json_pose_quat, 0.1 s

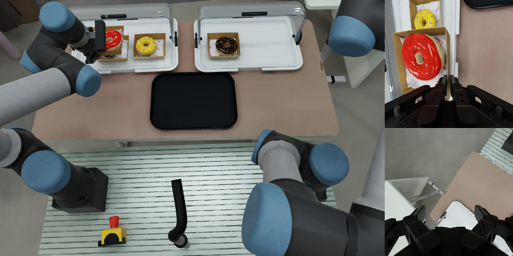R 299 -448 411, 24 -34 -91, -52 75 -42, 85. L 444 320 199, 38 -1 -92, -92 -2 -38, 7. Camera -225 -24 975, 42 1 -91, -2 -100 -2
{"right": {"position": [0.299, -0.448, 0.411], "rotation": [0.066, -0.292, 0.932, -0.204], "gripper": 0.085}, "left": {"position": [0.444, 0.320, 0.199], "rotation": [0.133, -0.699, 0.688, -0.140], "gripper": 0.007}}

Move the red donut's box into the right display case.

{"right": {"rotation": [0.066, -0.291, 0.932, -0.204]}, "left": {"position": [0.424, 0.217, 0.187], "rotation": [0.136, -0.698, 0.690, -0.135]}}
